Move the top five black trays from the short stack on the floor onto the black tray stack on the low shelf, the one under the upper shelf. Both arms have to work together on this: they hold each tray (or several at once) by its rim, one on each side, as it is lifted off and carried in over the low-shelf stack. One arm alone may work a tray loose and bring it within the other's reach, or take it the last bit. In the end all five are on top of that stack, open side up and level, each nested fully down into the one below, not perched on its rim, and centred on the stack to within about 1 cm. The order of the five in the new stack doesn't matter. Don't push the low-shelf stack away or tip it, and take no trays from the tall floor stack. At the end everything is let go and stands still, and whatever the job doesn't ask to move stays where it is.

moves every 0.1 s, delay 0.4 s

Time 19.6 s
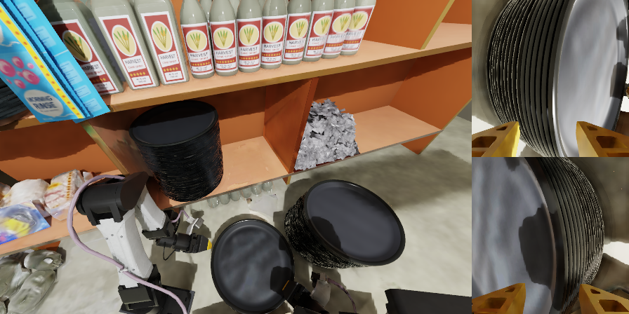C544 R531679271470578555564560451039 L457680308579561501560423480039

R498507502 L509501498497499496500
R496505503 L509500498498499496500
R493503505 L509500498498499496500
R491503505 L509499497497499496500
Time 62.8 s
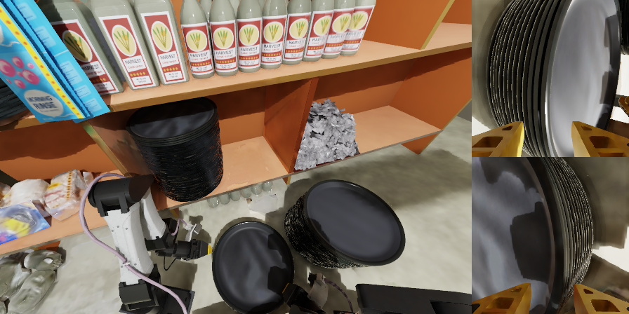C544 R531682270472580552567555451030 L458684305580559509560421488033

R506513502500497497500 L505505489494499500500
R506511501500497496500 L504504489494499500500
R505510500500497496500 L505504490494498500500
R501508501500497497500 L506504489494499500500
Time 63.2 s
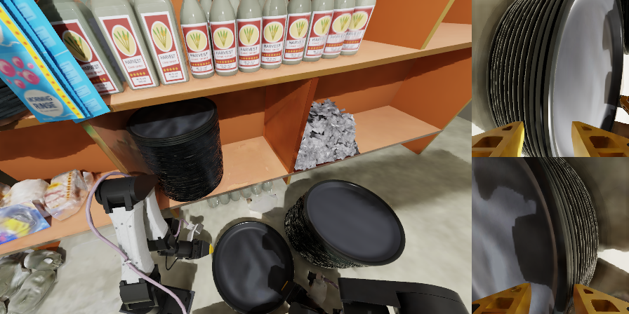C544 R531684272471579554564558449030 L459685305580559509560421486033

R499506502500498497500 L505503487493499500500
R497505502500498498500 L504502487493498500500
R496504502 L502502489495498501500
R497504501 L501502487494499501500
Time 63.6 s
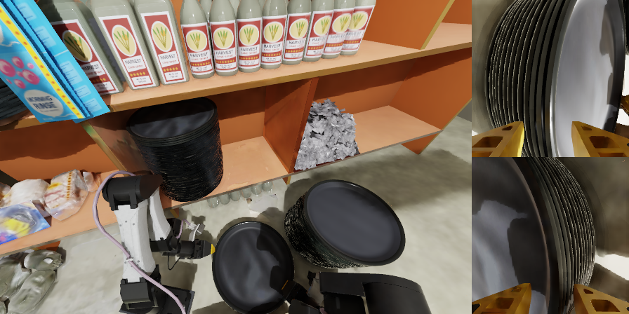C544 R532687273472579554565557450030 L460687306580559509559421486033

R497503501 L501501485493499501500
R497503501 L501501485494499500500
R497503501 L500501486494499500500
R497503501 L500501486494499500500
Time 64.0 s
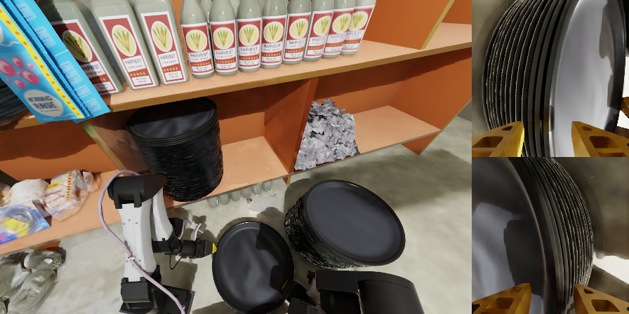C544 R532688273472580553565556450030 L461687307581558510559421486033

R497502501 L500500486495499500500
R497502501 L500500486495499500500
R497502501 L500500486494499500500
R497502501 L500500486494499500500
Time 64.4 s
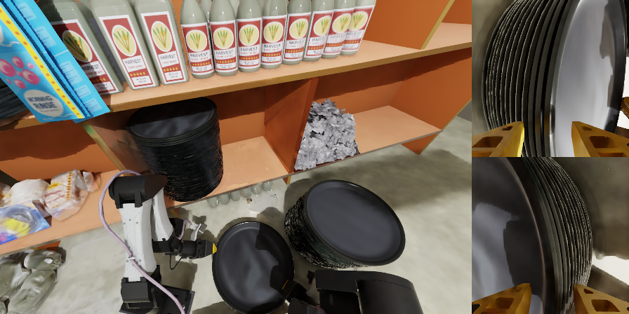C544 R532688273473580553566556450030 L461687307580559509559421487033

R497502501 L500500487495499500500
R497501501 L500500487495499500500
R498501501 L500500487495499500500
R497501501 L500500487495499500500
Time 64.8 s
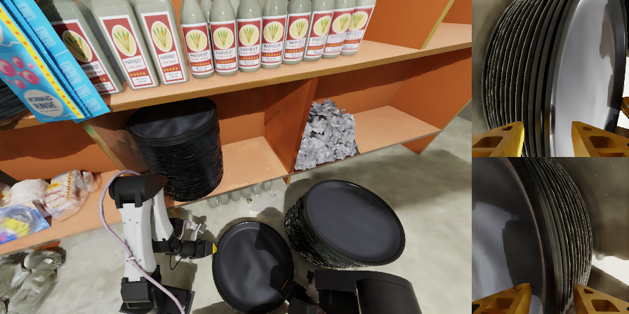C544 R532688273472580553566556450030 L461687307580559509559421487033

R498501501 L500500486495499500500
R497501501 L500500486495499500500
R497501501 L500500486494499500500
R497501501 L500500486494499500500
R498501501 L500500487495499500500
R498501500 L500500487495499500500
R498501500 L500500487495499500500
L500500487495499500500
R498501500 L500500487495499500500
L500500487495499500500
L500500487495499500500
L500500489495499500500
L500500493497500501500
R498501501 L501500491496499501500
R497501502 L503500486494499501500
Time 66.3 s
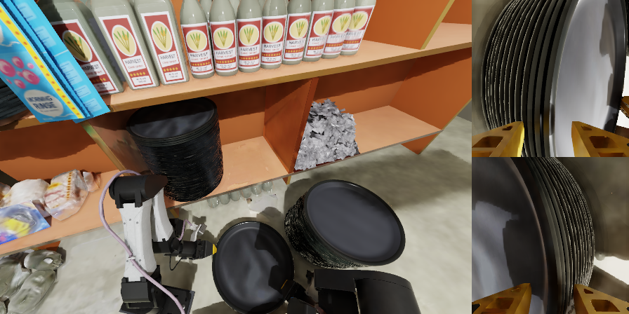C544 R531688273472580553566556450030 L462687305580559508559420488033

R496501502 L504500487494499501500
R497500503 L504501492495499501500
R497500503 L504501495497499500500
R496500503500500500500 L504500494
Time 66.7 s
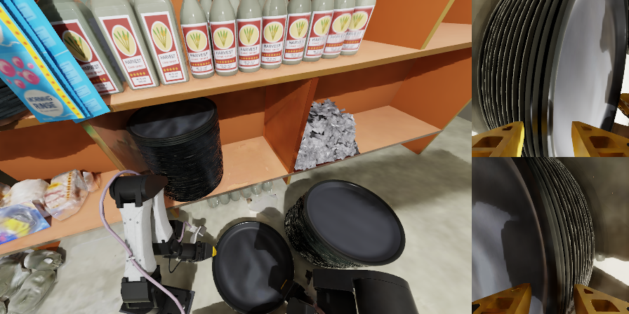C544 R531688274472580553567556451030 L462687303580559507560420491033

R493498503500500502500 L506498492496501498500
R489497504500500503500 L508496490495502496500
R485495505501500505500 L510493488496503493500
R481494507501500506500 L512491486495504491500
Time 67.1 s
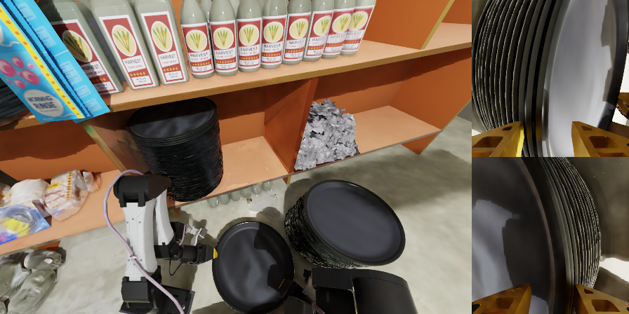C544 R530688274472580553567556451030 L463687301580560507560421493033

R483495506501501506495 L512491486495504491495
R484495506502501507495 L511492487496504490495
R485496506502501507490 L511492487496504489490
R485496506502501507490 L511492487496505488490
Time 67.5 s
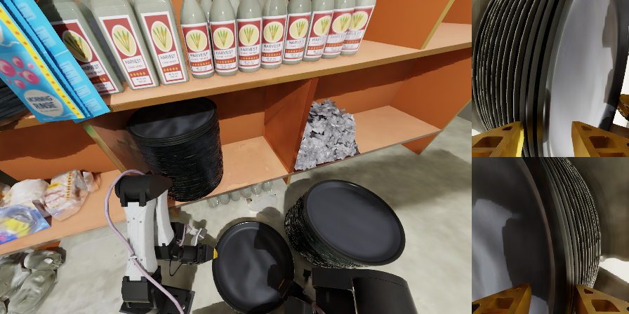C544 R530688274472580553567556452030 L463688301579560507561421494033

R484495506503502507490 L512490488496505488490
R483493508503502507491 L513488488497505487490
R482491509504502507492 L514485488497505487491
R482489509504503508495 L514483488497505487495
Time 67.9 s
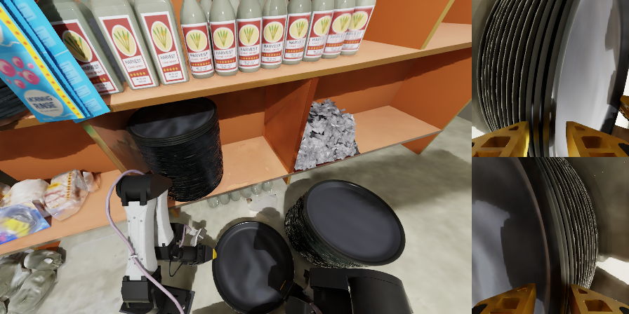C544 R530689274471580553568556452021 L462689301579561508562421495022

R481486509504503508495 L515480489496505486495
R482484511505503508505 L515477489497505486495
R481477511505503508500 L515472489497504486505
R481470511505503508500 L515466489498504486500
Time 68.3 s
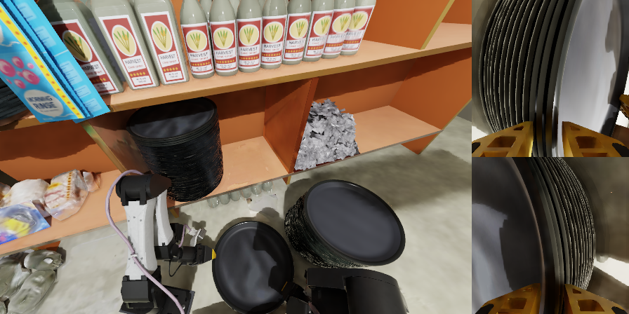C544 R531689273471580553568556452016 L462689301579560508561421494019

R480471511505503509500 L515468491499503486505
R479475511506502510500 L514472494501503486500
R479479511506502510500 L515476494500503486500
R479480511506502510500 L515476495501504486500
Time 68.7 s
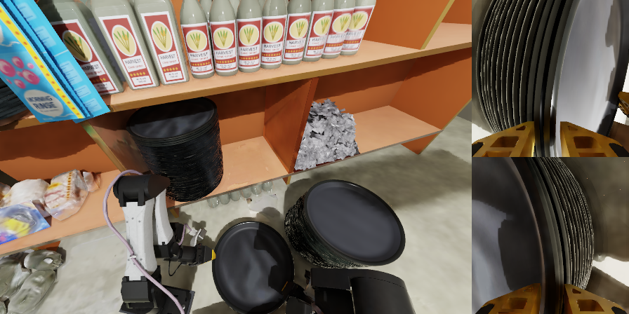C544 R531688273473581552568554451016 L462688300579560505561421496016

R479480511506502510500 L515476495501504485500
R479480511506501510500 L515476495501504485500
R479480511506501510500 L515477495501504485500
R479480511506501510500 L515477495501504485500
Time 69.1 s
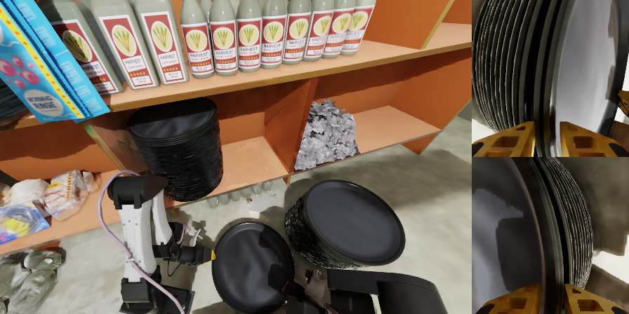C544 R531687273474581552568553450016 L462686300579561505561421497016

R480477515511501509500 L516473498506504483500
R480474520516502508500 L518469502510504480500
R484473526518502506500 L520468506512505479500
R486474530518501505500 L522470509511506479500
R489481530514500505500 L522478507506507482500
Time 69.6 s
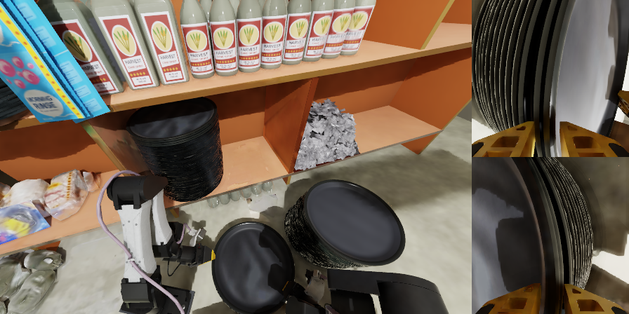C544 R531687273474581552568554450016 L462686300579561505561421497016

R491488529511500505500 L521485507503508485500
R495498521505499503500 L516496506500506491500
R499505513501498501500 L511504506499505496500
R500507506498498501500 L506506503498504499500
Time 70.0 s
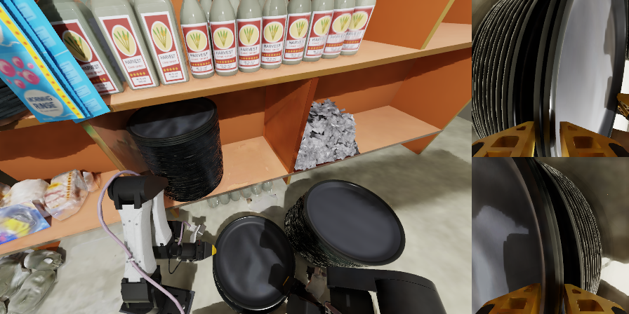C544 R533684278475576560568557455016 L463684305582556513557419488016

R502508502496498500500 L503508503497502502500
R500505499496499500500 L501507503498501502500
R499505498 L501507503
R496505498498500501514 L502506501499500502514
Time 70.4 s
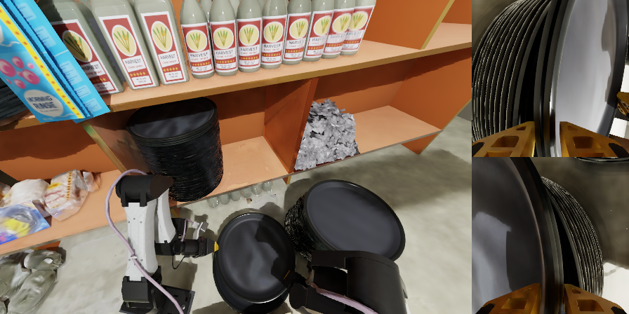C544 R535687282476576561568558455015 L465686308582556511557419489016

R494505498 L503506499498500501500
R494505499 L504505499
R495505501498500501493 L504509498498501503492
R495506501498500502495 L504510497498501504495
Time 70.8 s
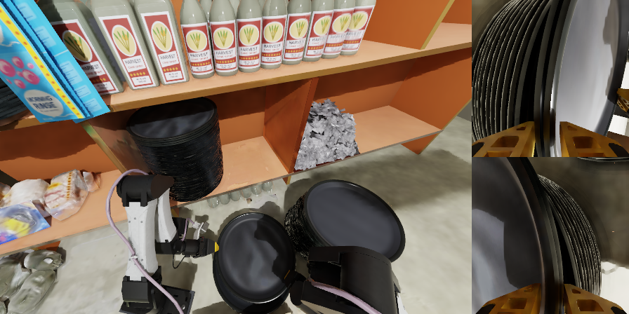C544 R535687282475576559569557455018 L465687308582556510557419489018

R496506500498500501495 L504510496498501503500
R495505500 L505508496498502502496
R494505500 L506508496497503502500
R494504501498499502495 L505507498499504502495
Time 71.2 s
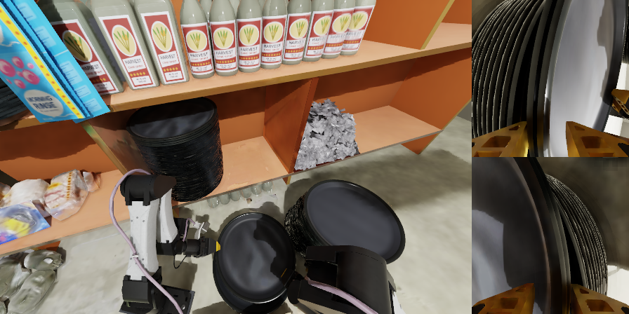C544 R533688283474576559568558456024 L466686308583554510555417490023

R494504501498499502495 L505505496498504501500
R494503500498499502491 L505504496499504501492
R494502500499499502492 L504502496499504500495
R492499502500500503495 L506499496499504498495
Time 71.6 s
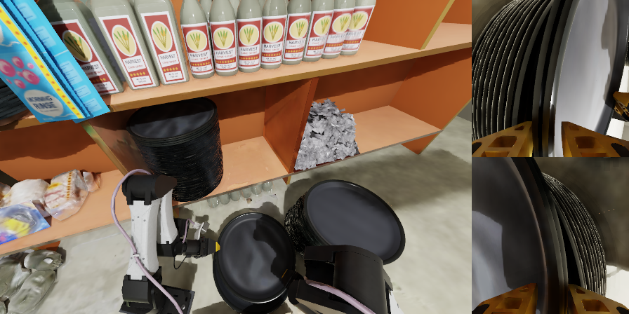C544 R533689283474576559568558456020 L466687308583555512556418491017

R491496503500500503495 L507495495499505497505
R490491505501500504505 L509489495499505495500
R488485507502501505500 L510482495499505493500
R489485506502501505500 L510483497500505493500
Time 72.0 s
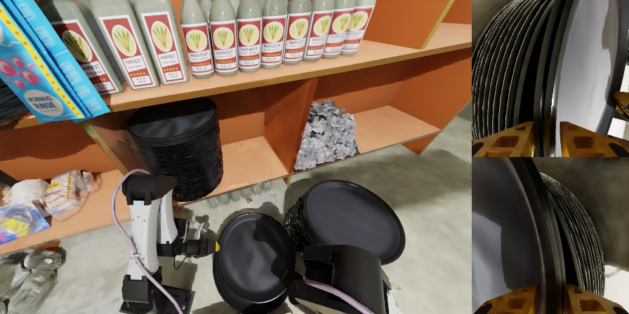C544 R534689283474576559568558455017 L466687308582555511557418490016

R488486507503501505500 L510484498501504493500
R489487507504500505500 L510485499501504492500
R489487508504500505500 L510485497500504492500
R489488508504500505500 L510485498501504492500
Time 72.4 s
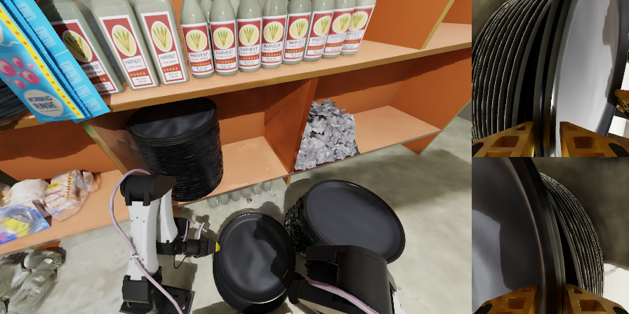C544 R534688282475577559568557454017 L466687308582556510557418490016

R489488507504500505500 L510485499501504492500
R489488507504500505500 L510485498501504492500
R489488507504500505500 L510485498501504492500
R484481508504500506500 L505477497500504491500
R478474508504500507500 L501470495500504489500
R478475509505500508500 L502470498502504489500
R481479510506500508500 L506474502507504488500
R489492507505500505500 L506487506508504492500
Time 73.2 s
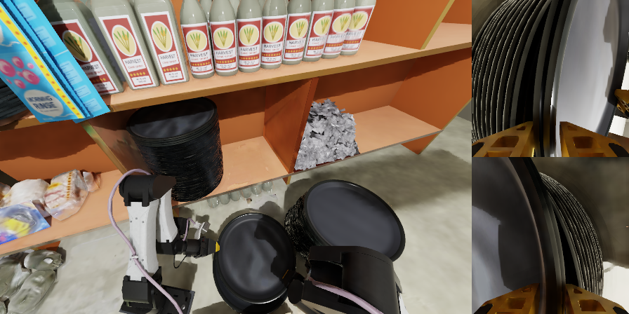C544 R534688282475578558568556454017 L466687308582557508557419490016

R494501504503500502500 L504498508509503495500
R498506501502500501500 L502503509508502497500
R501508499501500499500 L499507507506502500500
R501505500 L499505507504501500500
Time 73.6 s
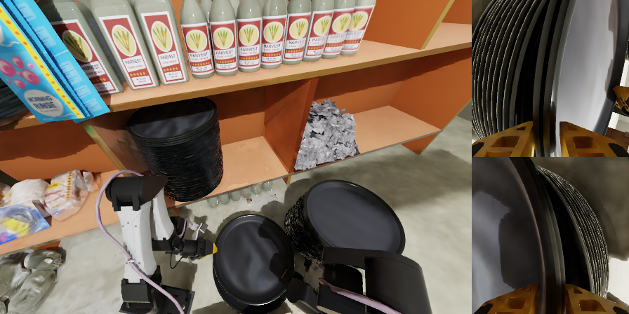C544 R532686282474578557568557454017 L463685305581558505558419497016

R500503500 L499504507504501500500
L501504508503500501514
R500500500 L503504508
L504504507
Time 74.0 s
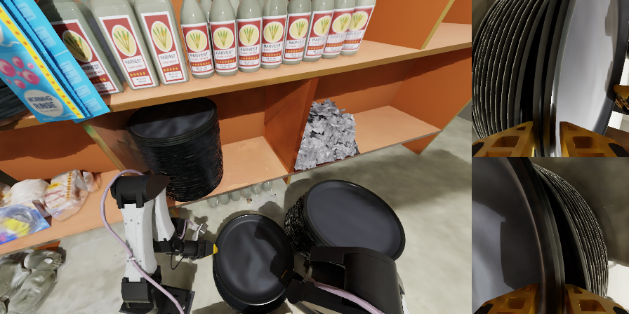C544 R532688282474577558568557455017 L464686306582557506557418493016

R498499500 L505505504500500501492
R498499500 L504506501498500501495
R497498501500501502500 L504506501
R496498501 L503505501499500501496
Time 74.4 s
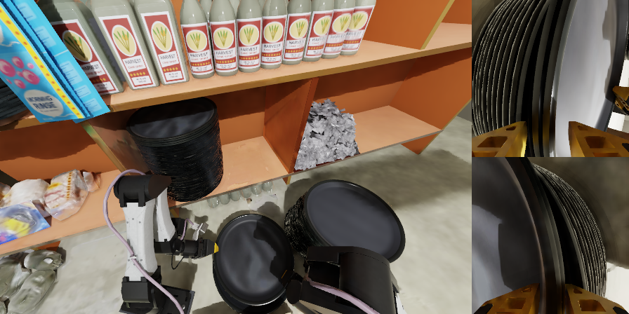C544 R532689282474577558569557455017 L464687307583556508556418490028

R496497501 L503505501
R496497501 L503505500500502502495
R496497501 L503504500
R496497501 L503502500501503501492
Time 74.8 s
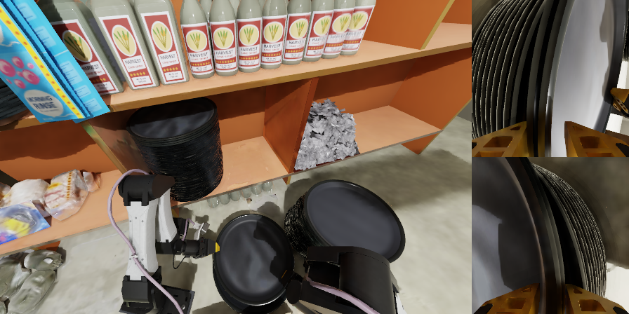C544 R533689282474577558569557455017 L465687307583555509555417491021

R495496501 L503501500501503500492
R494494503502501503500 L504497499501504498495
R492492505503501504500 L506494499501504496495
R491486506503502504500 L507487500502504494505
